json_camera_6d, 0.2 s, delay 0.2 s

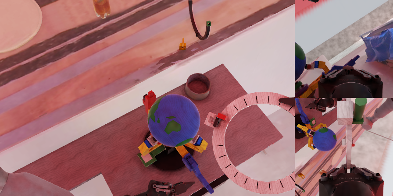R 268 7 607, -90 -12 42, -41 -12 -91, 8. L 124 239 864, 94 -30 17, 29 95 12, 0. Camera 882, 0 -46 -89
{"right": {"position": [0.268, 0.007, 0.607], "rotation": [-0.158, 0.986, -0.056, -0.408, -0.116, -0.905], "gripper": 0.008}, "left": {"position": [0.124, 0.239, 0.864], "rotation": [0.203, 0.064, -0.977, 0.286, 0.951, 0.121], "gripper": 0.000}}

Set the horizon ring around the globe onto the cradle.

{"right": {"position": [0.268, 0.007, 0.607], "rotation": [-0.159, 0.986, -0.055, -0.407, -0.116, -0.906], "gripper": 0.000}, "left": {"position": [0.117, 0.245, 0.890], "rotation": [0.262, -0.021, -0.965, 0.297, 0.953, 0.060], "gripper": 0.000}}
